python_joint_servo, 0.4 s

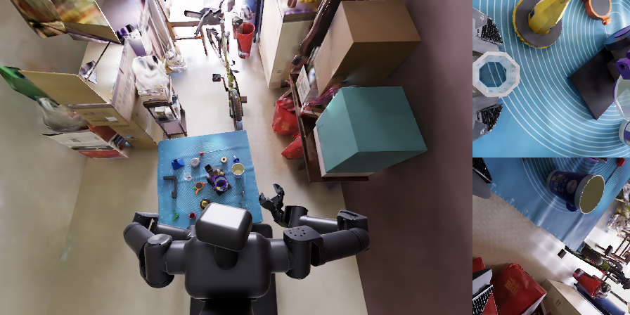R joints -33 -73 97 -127 -36 10 -53, 325 -221 134, 82 17 -54, 47 -75 47, 82. L joints 148 134 66 -119 73 -19 75, 174 100 37, 50 -3 -87, -6 -100 0, 40. Camera 74 -34 1341, 35 0 -94, -2 -100 -1
right.servo_j([-0.573, -1.274, 1.697, -2.212, -0.632, 0.167, -0.925])
right.gripper.move(0.082)
left.servo_j([2.584, 2.342, 1.152, -2.078, 1.281, -0.330, 1.311])
left.gripper.move(0.040)

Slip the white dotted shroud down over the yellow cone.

left.servo_j([2.525, 2.264, 1.148, -2.255, 1.280, -0.274, 1.392])
left.gripper.move(0.000)
